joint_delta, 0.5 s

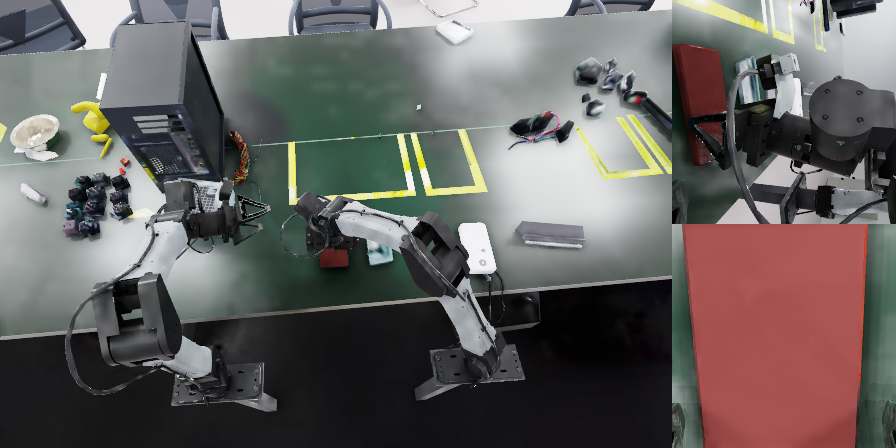R joints 47 129 100 -51 11 47, 344 14 31, 26 0 -97, -1 -100 0, 97. L joints 6 90 59 -32 68 -19, 338 187 196, 26 -91 -33, -8 -36 93, 97. Camera -127 23 946, 50 -2 -86, -7 -100 -2

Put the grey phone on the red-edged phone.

R435353400537490430501 L500500500500500500501
